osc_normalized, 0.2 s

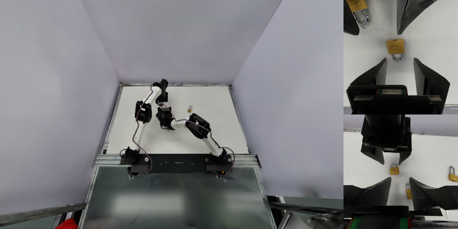R 408 93 55, 96 -1 -27, 0 -100 3, 55. L 481 126 54, 24 2 -97, 0 100 2, 55. Camera -198 40 992, 52 0 -86, 0 -100 1

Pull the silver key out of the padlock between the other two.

[-0.052, -0.153, 0.054, 0.003, 0.048, 0.034, -0.33, -0.039, 0.012, 0.123, -0.007, -0.017, 0.001, -0.34]
